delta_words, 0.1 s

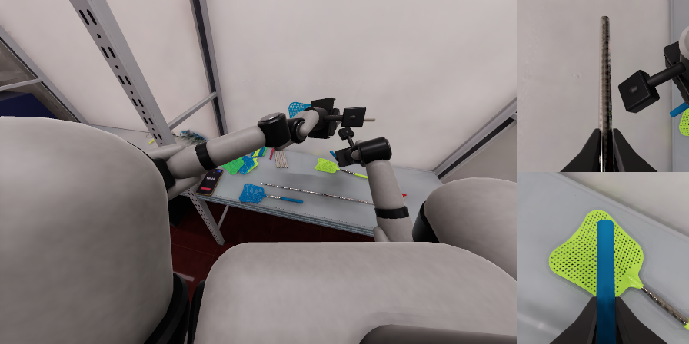R 352 417 485, 2 74 68, 97 -17 16, 11. L 241 210 425, 83 27 48, -1 88 -48, 8. Base. Camera 530, -1 72 70, 100 1 0

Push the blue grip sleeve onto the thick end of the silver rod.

R right 0 close 11 L left 12 up 11 away 5 tipaway 1 cw 3 close 8 B500500500
